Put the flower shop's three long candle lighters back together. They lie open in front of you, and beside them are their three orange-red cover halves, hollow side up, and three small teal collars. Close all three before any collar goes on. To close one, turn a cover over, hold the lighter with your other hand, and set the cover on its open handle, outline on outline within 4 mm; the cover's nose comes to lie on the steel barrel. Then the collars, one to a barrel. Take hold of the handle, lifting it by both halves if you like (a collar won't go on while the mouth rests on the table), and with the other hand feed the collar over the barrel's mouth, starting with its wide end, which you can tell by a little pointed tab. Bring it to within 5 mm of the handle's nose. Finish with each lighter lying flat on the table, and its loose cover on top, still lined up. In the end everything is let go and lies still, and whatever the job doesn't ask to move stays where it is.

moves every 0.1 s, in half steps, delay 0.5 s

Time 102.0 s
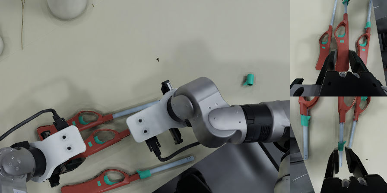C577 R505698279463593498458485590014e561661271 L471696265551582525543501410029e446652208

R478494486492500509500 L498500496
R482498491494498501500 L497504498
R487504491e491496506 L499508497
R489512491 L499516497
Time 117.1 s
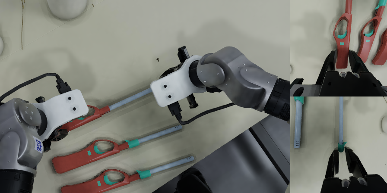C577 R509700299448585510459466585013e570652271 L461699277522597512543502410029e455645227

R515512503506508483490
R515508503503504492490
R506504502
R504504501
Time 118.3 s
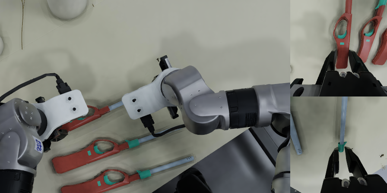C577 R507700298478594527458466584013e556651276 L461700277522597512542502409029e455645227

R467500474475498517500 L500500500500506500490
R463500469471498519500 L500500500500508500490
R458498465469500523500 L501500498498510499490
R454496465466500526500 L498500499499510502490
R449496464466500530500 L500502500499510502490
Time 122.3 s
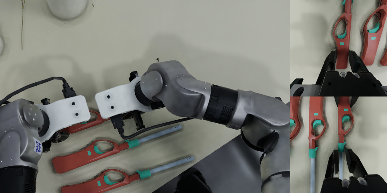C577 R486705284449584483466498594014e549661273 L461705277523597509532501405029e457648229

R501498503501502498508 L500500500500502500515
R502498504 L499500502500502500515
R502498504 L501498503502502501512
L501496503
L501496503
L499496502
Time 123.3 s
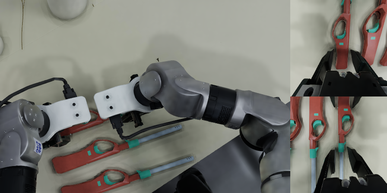C577 R486705284450585484467499594026e548661273 L461705277523597508532500405043e457649229

R516446508 L495448478510496499500
R527446510 L496446466516494498500
R537448517 L484442473508498498500
R537450517 L481442485499506494500
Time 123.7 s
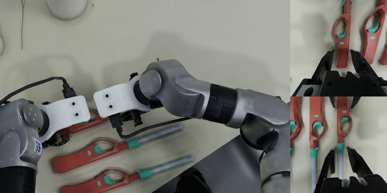C577 R486703285449585485467497594026e549660274 L461704277522597509532501405043e456648228

R527462513 L474452500492508495500
R518472509 L471464505492504495500
R506484502 L486480507495504497500
R502492501 L493490503
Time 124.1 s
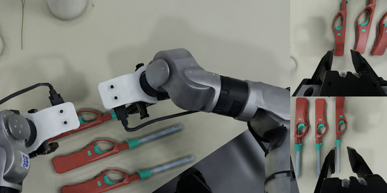C577 R490694287450585485467497594026e551656276 L457696272520597514535506407043e450643222

L499494502
L501496503
L501496503
L502496504
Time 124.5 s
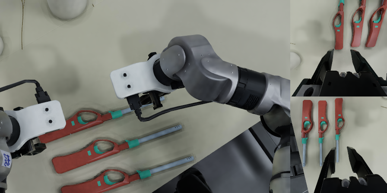C577 R495688290450585485467498594026e555652276 L453688272523597509532501405043e450639222

L503496502
L502496501
hold
hold
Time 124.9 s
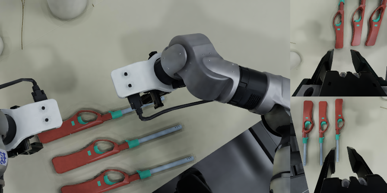C577 R495687290450585484467498594026e555651277 L452688272523597508532501405043e451639223

hold
hold
hold
hold
hold
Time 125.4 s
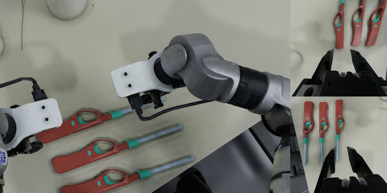C577 R495687289449585484467498594026e555651277 L453688272523597509531501405043e451639223

hold
hold
hold
hold
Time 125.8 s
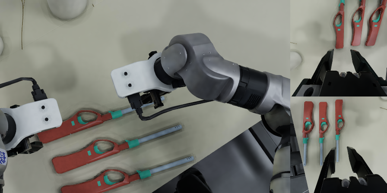C577 R495687290449585484467498594026e555651277 L452688272523597509531501405043e451639223

hold
hold
hold
hold
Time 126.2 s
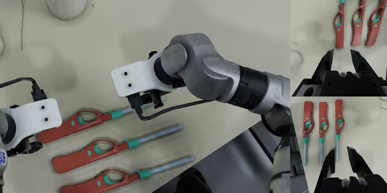C577 R495687290449585484467498594026e555651277 L452688272523597509532501405043e451639223

done
